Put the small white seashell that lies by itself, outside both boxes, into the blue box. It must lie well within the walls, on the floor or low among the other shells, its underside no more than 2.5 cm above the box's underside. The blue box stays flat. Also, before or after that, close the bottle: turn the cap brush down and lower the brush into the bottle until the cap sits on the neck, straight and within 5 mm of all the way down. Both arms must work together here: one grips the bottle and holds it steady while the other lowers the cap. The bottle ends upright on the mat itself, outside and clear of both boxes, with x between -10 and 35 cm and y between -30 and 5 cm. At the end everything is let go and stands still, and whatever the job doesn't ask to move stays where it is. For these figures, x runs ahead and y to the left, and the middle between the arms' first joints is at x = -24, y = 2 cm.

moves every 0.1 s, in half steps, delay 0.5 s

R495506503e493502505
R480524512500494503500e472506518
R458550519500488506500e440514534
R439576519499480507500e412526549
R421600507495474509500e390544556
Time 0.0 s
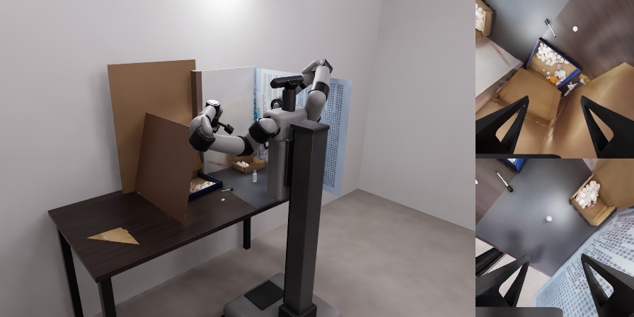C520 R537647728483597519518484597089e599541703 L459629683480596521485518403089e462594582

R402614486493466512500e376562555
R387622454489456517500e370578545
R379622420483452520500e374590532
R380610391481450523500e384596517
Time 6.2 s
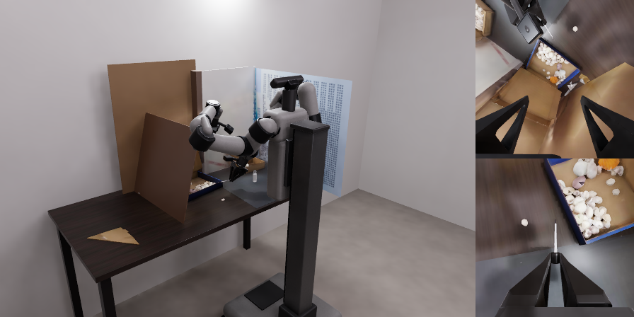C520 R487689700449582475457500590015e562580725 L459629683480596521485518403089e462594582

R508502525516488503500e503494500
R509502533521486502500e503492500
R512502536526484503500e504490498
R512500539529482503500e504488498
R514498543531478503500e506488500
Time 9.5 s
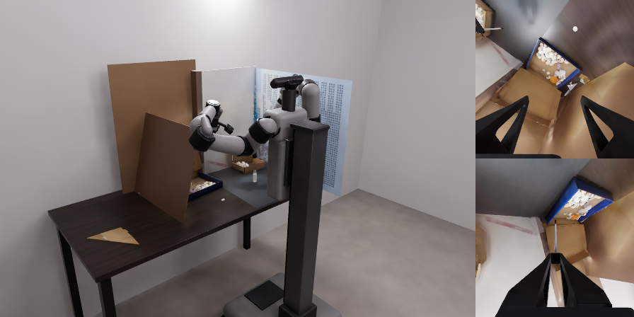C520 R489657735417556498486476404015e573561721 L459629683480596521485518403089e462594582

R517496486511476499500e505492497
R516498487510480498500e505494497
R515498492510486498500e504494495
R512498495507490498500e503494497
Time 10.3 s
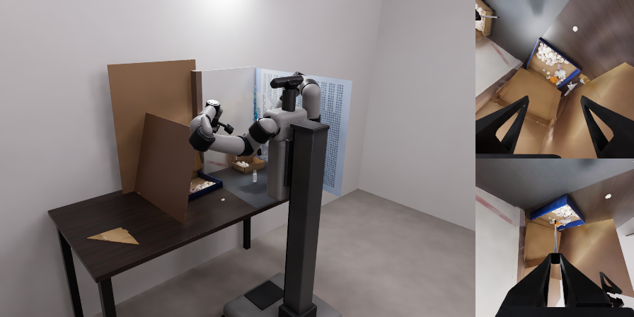C520 R494655728421558481521498402015e575558719 L459629683480596521485518403089e462594582

R505502497
R504502498
R504502498
R505504497
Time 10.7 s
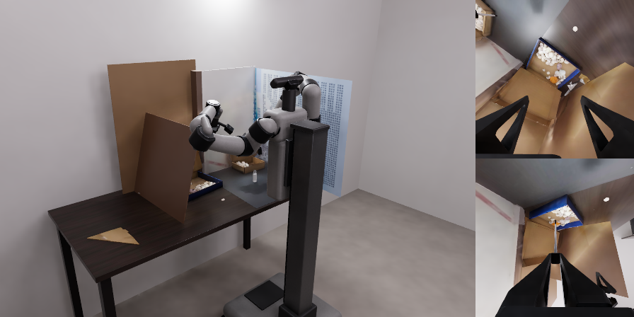C520 R495654728421558481523499403015e575558719 L459629683480596521485518403089e462594582

R505504497
R504502498
R504502498
R505502497
R505502497
R504504498
R506502500
R504502498
R504502498
R504502498
R505504497
R505504497
R504502498
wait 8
Le500500500
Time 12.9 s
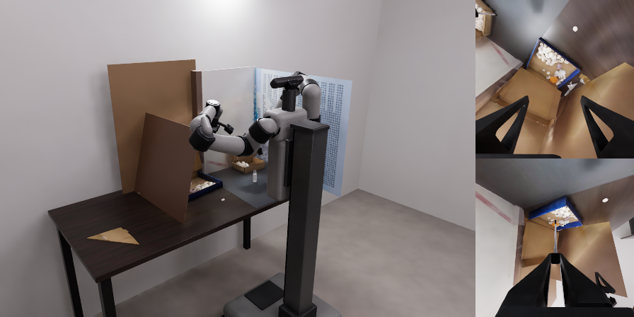C520 R495654727421558480523499403015e575558719 L459629683480596521485518403089e462593582

L496500502e499498502
L492500504501498498500e497494503
L488498505500496497500e496492502
L485496508503496497500e495490503
L479496509503494497500e495486503
L478494510504492495500e495484503
L477488512505492497500e495482503
L475490511505492494500e495480503
L473488511507492495500e495478503
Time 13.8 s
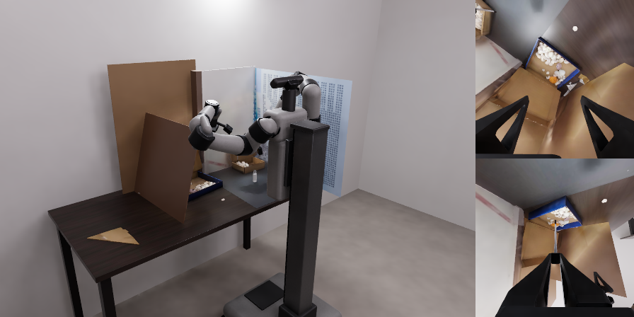C520 R495654727421558480524499403015e575558719 L457630684482596520487518402089e461592583

L473484514507490495500e495476503
L473480514507490495500e496474505
L471482512508490494500e496472505
L474480512509488492500e496470502
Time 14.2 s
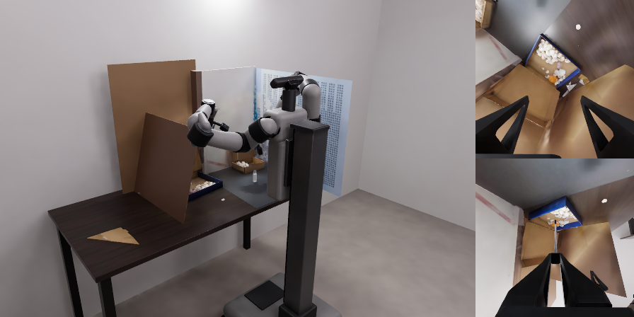C520 R495654727421558480524499403015e575558719 L452630685485597520494519402089e460588584

L476472513511488493500e499470502
L478470513509490495500e502468501
L481472510511488493500e502468501
L484472510511488493500e504468498
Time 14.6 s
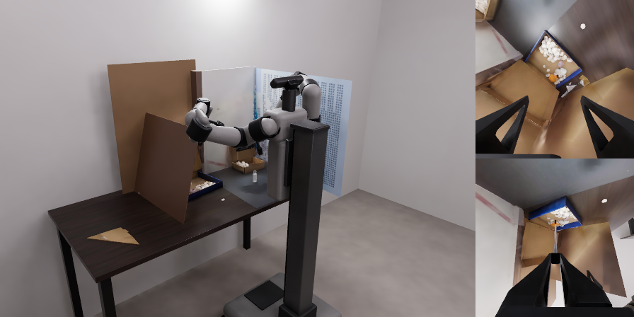C520 R495654727421558480524499403015e575558719 L448629687489597521501521402089e459584585

L490466515512490495500e506468500
L493466515512490492500e507468498
L496476507509488489500e508468496
L499478504511488491500e511468493
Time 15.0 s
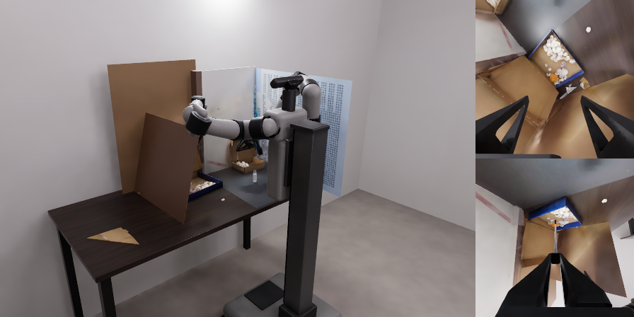C520 R495654727421558480524499403015e575558719 L443626688494597525512525404089e459578585

L505474507512490492500e514468493
L508462512512492495500e514472493
L514466512512492495500e515474494
L519484503509490492500e518474491
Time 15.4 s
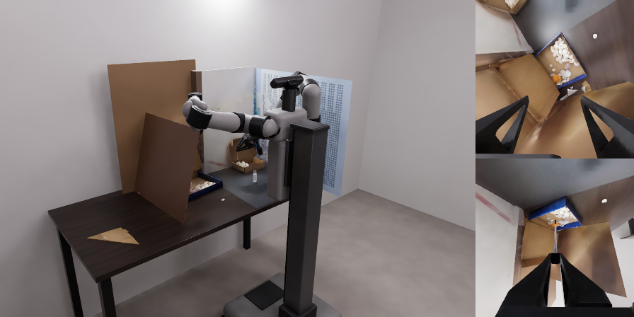C520 R495654727421558480524499403015e575558719 L442622690498595530520530407089e460572584

L523486501508492491500e518476491
L523476507509494495500e518480491
L524484502508494494500e519482490
L531490500506494492500e522484490
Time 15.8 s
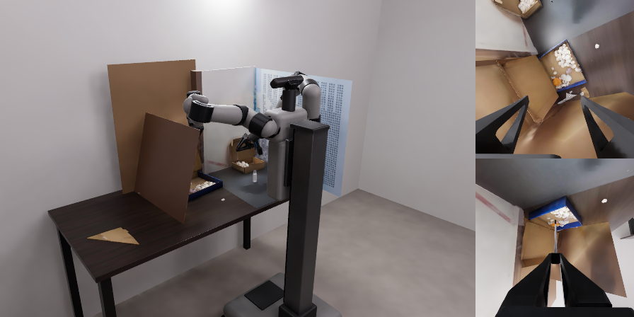C520 R495654727421558480524499403015e575558719 L444618690503593536530534411089e462566583

L531488500508494494500e522484490
L531490500507496495500e522486490
L530494499507496495500e521490491
L530494502507496495500e521490491
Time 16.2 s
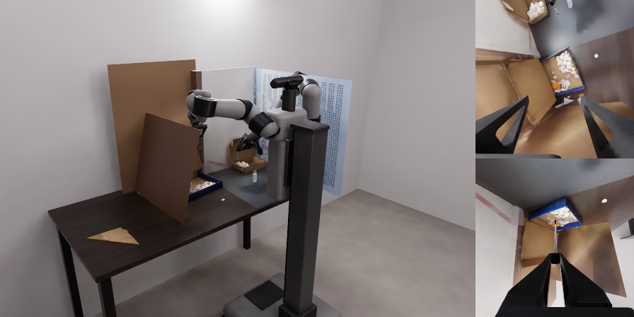C520 R495654727421558480524499403015e575558719 L449618689507591540538535414089e466561581

L527496499505496497500e519492493
L524494499e518492491
L523496498503498500500e516494493
L518496500e515494494
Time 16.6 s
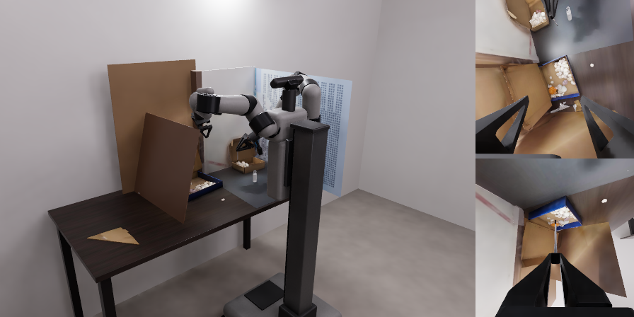C520 R495654727421558480524499403015e575558719 L455618688511590543543535417089e470559580

L514498502503498500500e511496496
L506494502e509496495
L506494502e507496495
Le504498498
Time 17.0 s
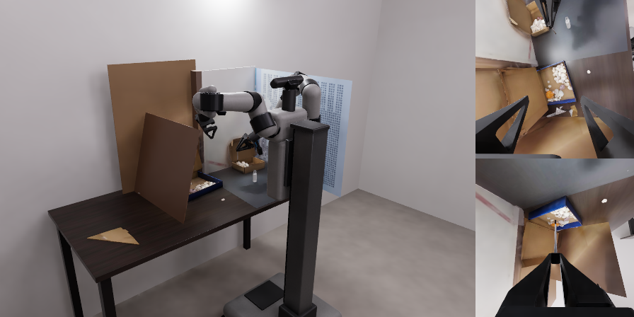C520 R495654727421558480524499403015e575558719 L460619687513589544546534418089e473557578

Le501500498
hold
hold
hold
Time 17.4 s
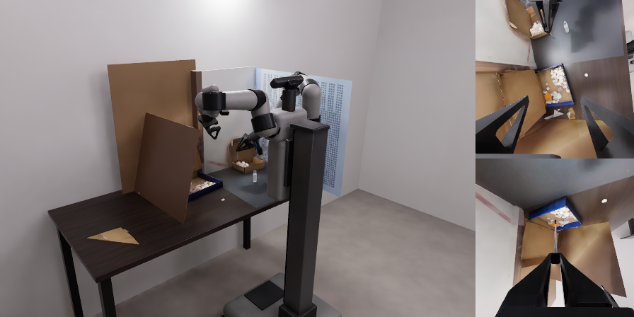C520 R495654727421558480524499403015e575558719 L463619686513588545546534418089e475556577

hold
hold
hold
hold
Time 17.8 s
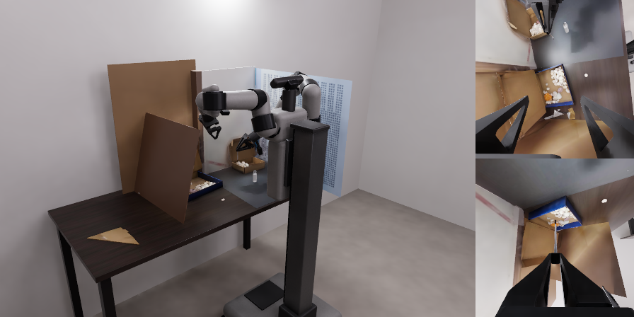C520 R495654727421558480524499403015e575558719 L464619686513588545546535418089e475556577

hold
L519522503505496494500
L537542505509492486500
L556556505508492481500
L555558507508490481500
L555558507508490481500
L540538502504496485500
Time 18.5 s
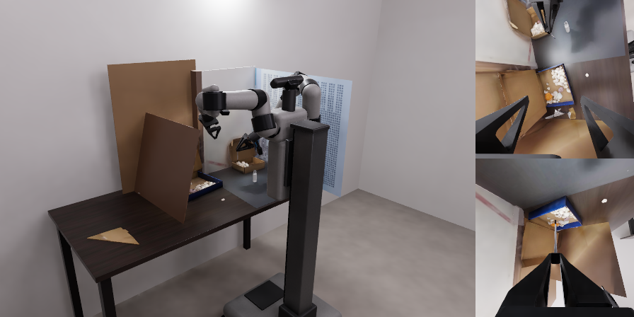C520 R495654727421558480524499403015e575558719 L463619687511587548548537420089e474557577

L540536502506496487500e498506512
L546544507509492486500e494510516
L555546515510492485500
L533518517509496492500
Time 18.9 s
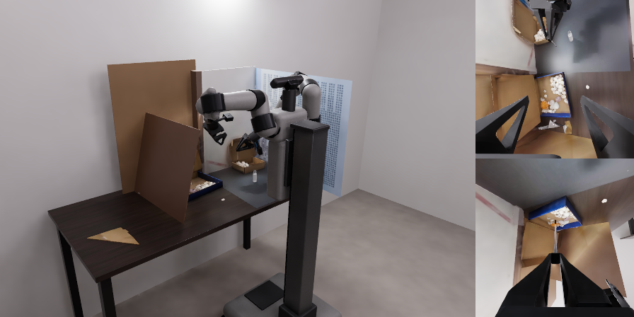C520 R495654727421558480524499403015e575558719 L474631689518582555558536427089e473560579

L537532505506496487500
L550546506509494484500
L563560506510492479500e475528536
L541536504506496487500e487510528
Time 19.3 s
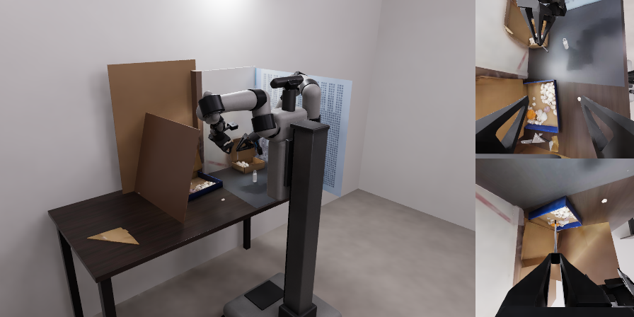C520 R495654727421558480524499403015e575558719 L480639690521577560564536432089e471562581

L531526510508496491500
L536526522515492489500
L558554509510492479500
L543542499503496484500
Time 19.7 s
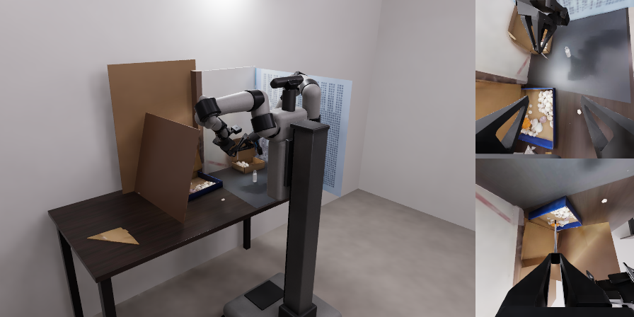C520 R495654727421558480524499403015e575558719 L490650690526572565572530437089e466568586

L539536504505496488500
L543542510510492488500e479548540
L561558505510492479500e478568544
L543536502504496485500
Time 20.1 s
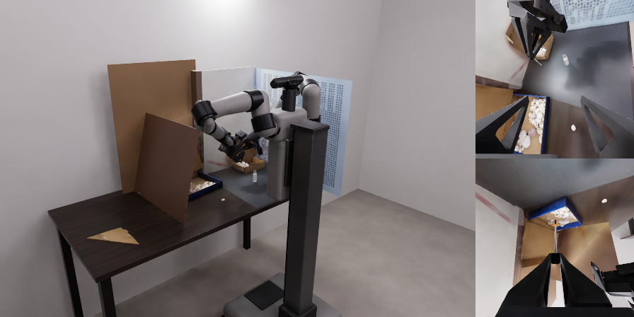C520 R495654727421558480524499403015e575558719 L497656693527565571577529444089e462574592

L540532505506496487500
L542540512510492485500
L558558509510492479500
L542534506506496487500e503574503
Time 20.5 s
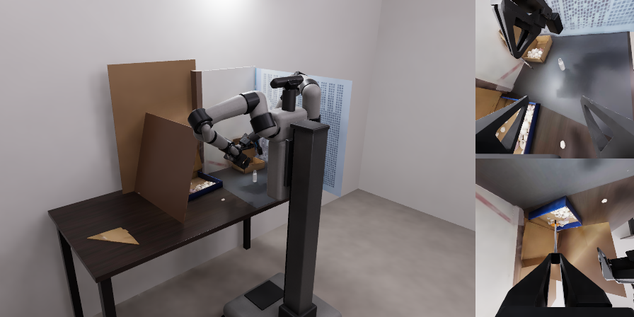C520 R495654727421558480524499403015e575558719 L503664694528559576582527449089e459583597

L532528521509492486493e508580496
L534538531511488481493
L541554529511488478500
L534542544511490478486
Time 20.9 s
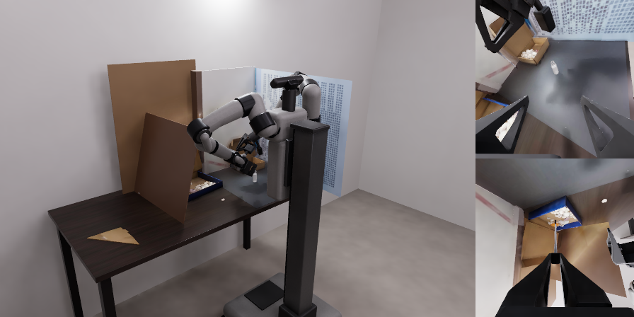C520 R495654727421558480524499403015e575558719 L511673695530552580586521454089e458596602

L521532559511490478486
L513526563511490481493e539584507
L512512542507494485500e535566490
L520516522504498485484
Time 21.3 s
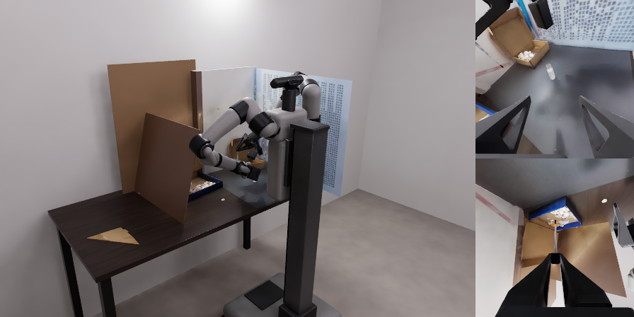C520 R495654727421558480524499403015e575558719 L517680701529543586591516461082e460613604

L518518523503498487484
L506510534506496490493
L505502531506498490500e532542490
L503502524505498491500e535542483
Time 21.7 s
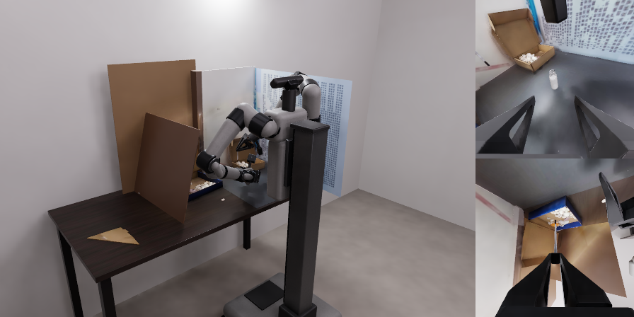C520 R495654727421558480524499403015e575558719 L517684714525532591595510471068e466628606

L511510509501500493500
L518508507501502493500
L510504513502500494500
L504506514e530530489
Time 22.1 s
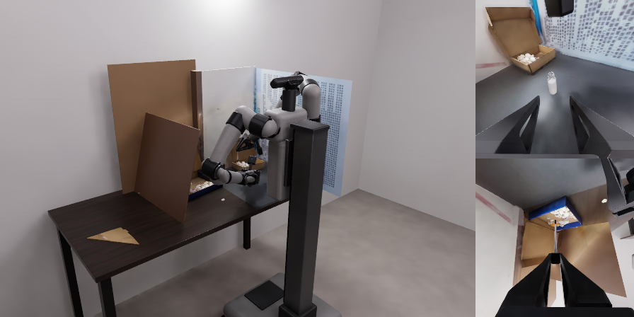C520 R495654727421558480524499403015e575558719 L518687719525528593596505473051e471636606

L503502515502500494500e534532484
L509502505502500494500
L514500499
L507500498
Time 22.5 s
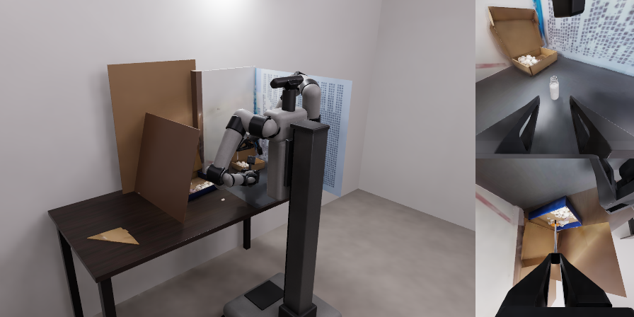C520 R495654727421558480524499403015e575558719 L519689721524527593597502474051e476641605

L506498500
L506498500
L507498498
L507498498
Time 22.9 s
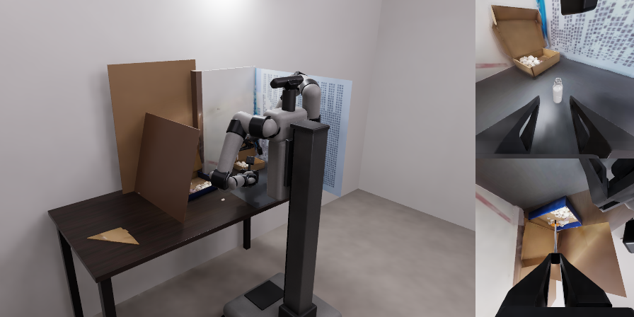C520 R495654727421558480524499403015e575558719 L518689723523525594597501476051e479645604

L504500498
L504500498
L504500498
L504500498
L503500500
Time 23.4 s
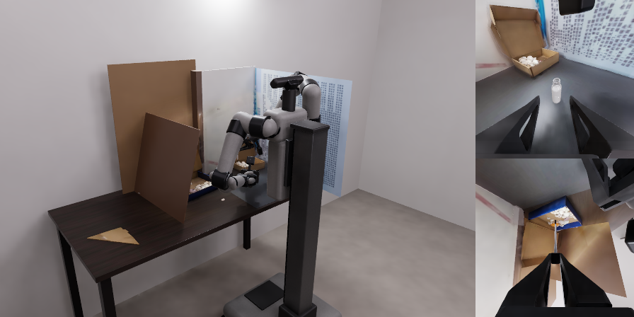C520 R495654727421558480524499403015e575558719 L518689723524525594597501475051e480645604

L503500500
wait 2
L505506512
L510512522498502499500
L514516530
L507514532e531526513
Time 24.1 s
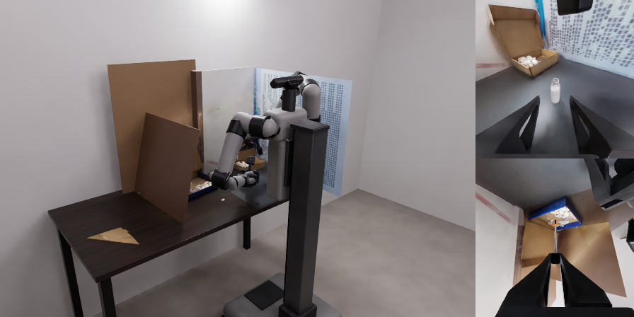C520 R495654727421558480524499403015e575558719 L519689723524525594597500475051e480645604

L502516528e532526509
L504512514
L505510509
L500508513
L500508516
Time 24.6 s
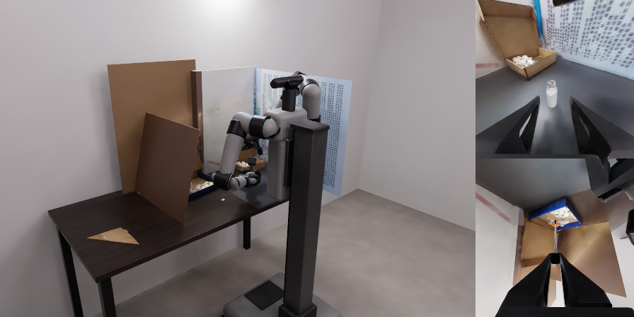C520 R495654727421558480524499403015e575558719 L521691728526525593596500473051e483648607

L498508514e521514502
L498508514e523516501
L503510513
L504504508
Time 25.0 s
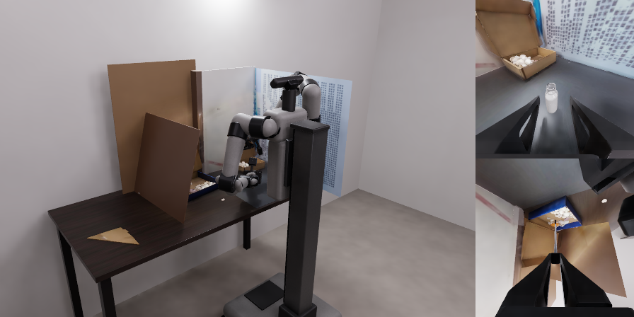C520 R495654727421558480524499403015e575558719 L522693731526524593596499473051e487651609

L496504505497500500495
L494502500497500500495
L496500502499500502491
L494500500499498502491
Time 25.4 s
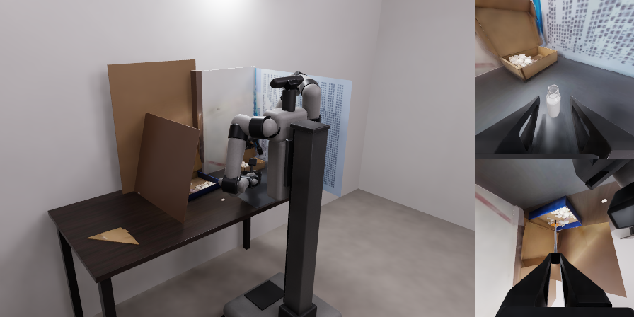C520 R495654727421558480524499403015e575558719 L523695734526524593596499473051e490653610

L494500500500498500491
L496500502500498500491
L494500500500498500491
L495498503500498500491
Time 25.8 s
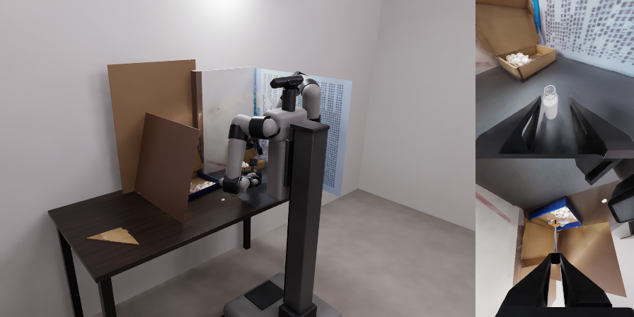C520 R495654727421558480524499403015e575558719 L523696734526526593596499473044e490653610

L494498500500498500491
L493498502500498500491
L494500500500500500491
L494500500500498500495
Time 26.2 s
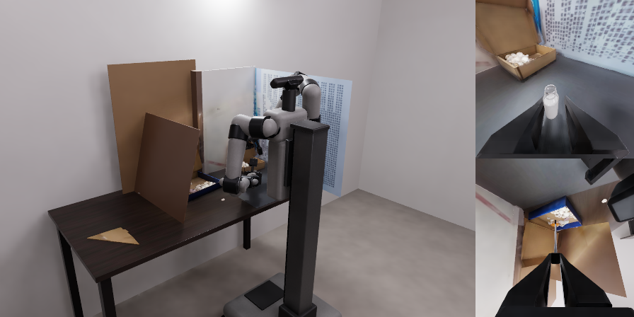C520 R495654727421558480524499403015e575558719 L523696734526526593596499473029e490653610

L493500502500498500495
L494500500500498500495
L493498502500498500505
L493498502
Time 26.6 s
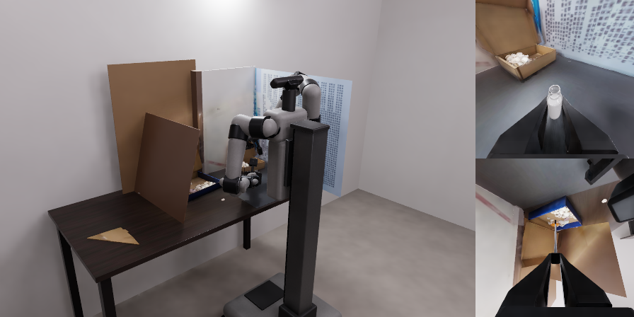C520 R495654727421558480524499403015e575558719 L523696734526526593596499473021e490653610

L493498502
L494500500
L493500502
L494500500
L493498502
L493498502
L494500500
L494500500
L494500500
L494500500
L494500500
L494500500
L494500500
L496500502
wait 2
L496494499
L491488498
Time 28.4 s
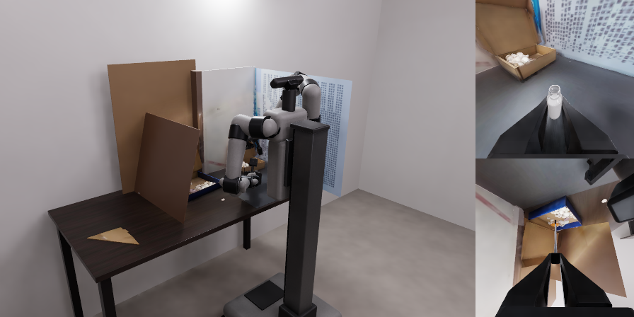C520 R495654727421558480524499403015e575558719 L523696734526526593596499473021e490653610

L476480491
L461486481
L440494475
L438500474
L460504479
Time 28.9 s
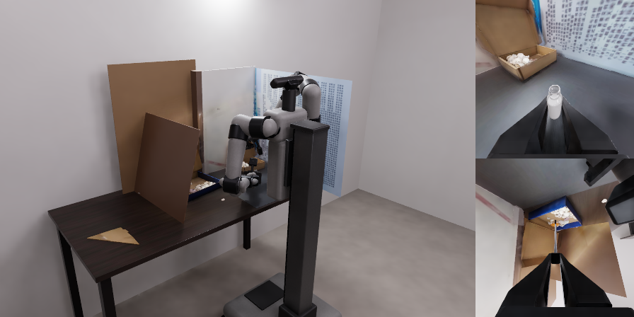C520 R495654727421558480524499403015e575558719 L523693734526525593596498473021e489652609

L472500484
L473498485
L466498487
L471500488
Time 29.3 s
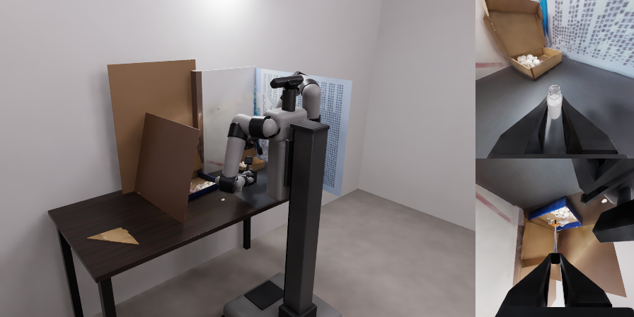C520 R495654727421558480524499403015e575558719 L513693730525526593597499475021e485650606

L485498493
L490502494
L491506495
L490512494
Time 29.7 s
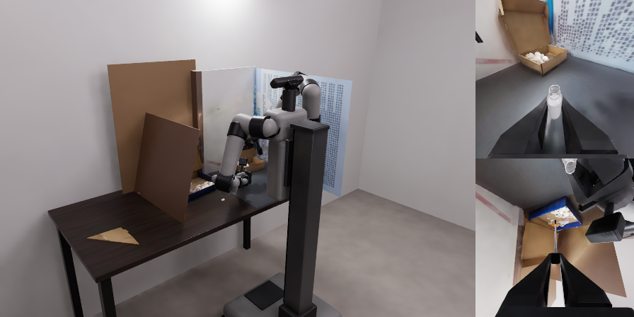C520 R495654727421558480524499403015e575558719 L506693727525526593597499475021e482648603

L492512494
L494512495
L495512496
L495512496
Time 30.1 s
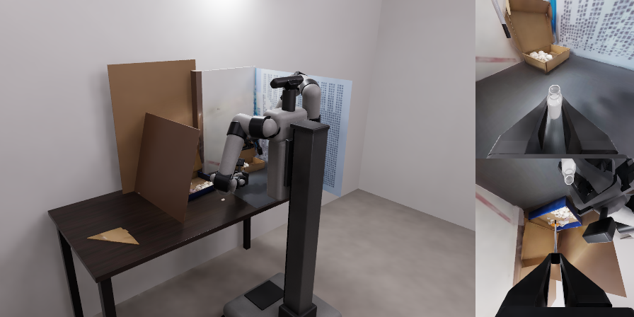C520 R495654727421558480524499403015e575558719 L504693726525525593597499474021e481647602

L500506497
hold
hold
hold
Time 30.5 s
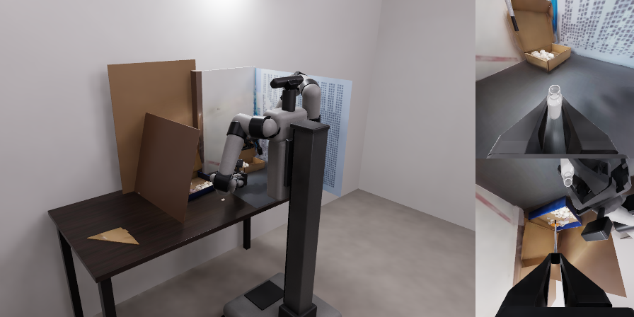C520 R495654727421558480524499403015e575558719 L502695726525526593597500474021e481647602

hold
hold
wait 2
R508526491503492500500e494518510
R526576469503476500500e487556528
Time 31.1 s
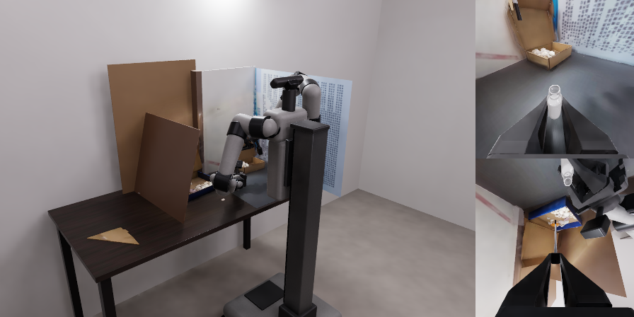C520 R495654727421558480524499403015e575559720 L502696725525526593597500474021e481647602

R535594461498474499500e486570532
R524562468494486498500e492544519
R505518488
R495496503
R494496500
R496496499
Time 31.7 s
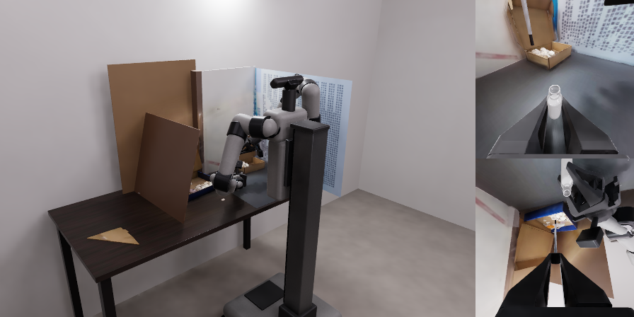C520 R499665724424559472535500406015e574563721 L502696725525526593597499474021e481647602

R496496499
R494496498
R496496499
hold
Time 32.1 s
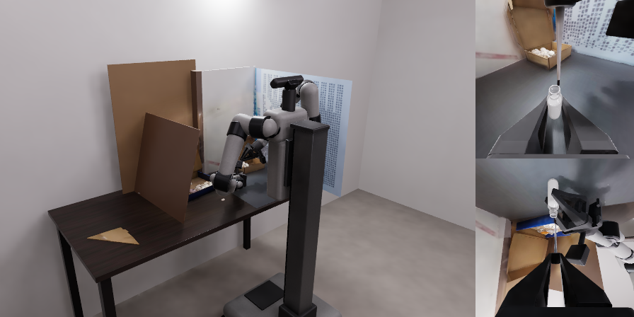C520 R501668722425559470537499407015e574567723 L502696725525526593597499474021e481647602

hold
hold
R499504502e499506502
R499512504498500506500e499518507
R500514506498500506500e501524508
R506516500e500516506
R503506500
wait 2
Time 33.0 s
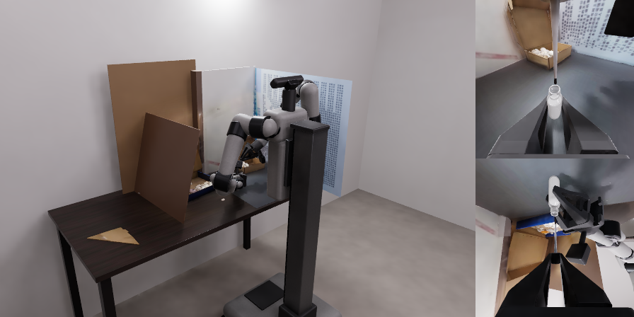C520 R500667723423557470537500407015e574568724 L502696725525526593597499474021e481647602

hold
R502506501e499506502
R503516500e497512503
R503520497e496516505
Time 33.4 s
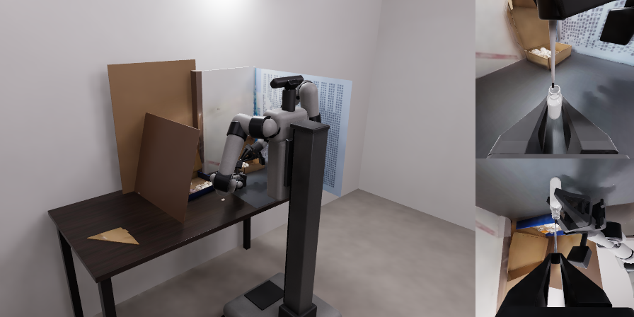C520 R500669723423556469537500407015e573571725 L502696725525526593597499474021e481647602

R502514494e497510503
R498504499
hold
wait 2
R499530504e491524505
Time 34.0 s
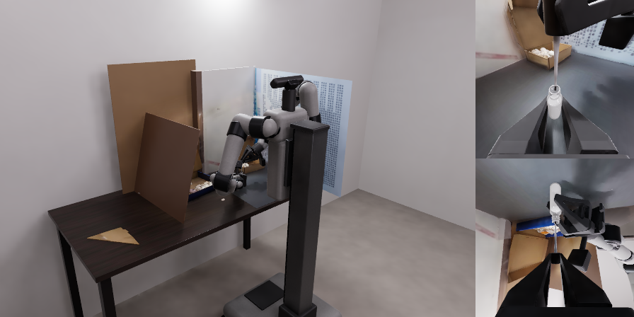C520 R501671723424556468538499407015e573572725 L502696725525526593597499474021e481647602

R500582503e474570512
R504602493e471586512
R509574489e485556506 L506500500
R509522492 L506502500
R507504495
R505504497
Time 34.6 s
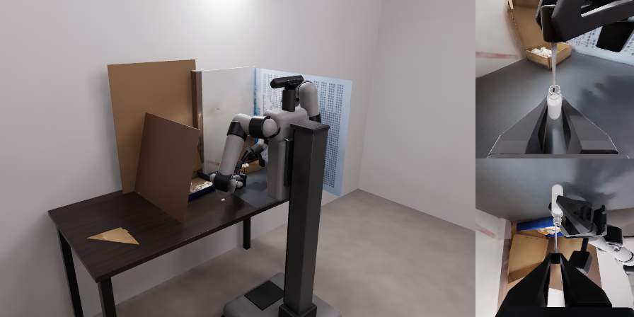C520 R499679723422555469538501407015e571577726 L500696726524526594597500475021e481647602

R507504498
R505504497
R505504497
R507504498
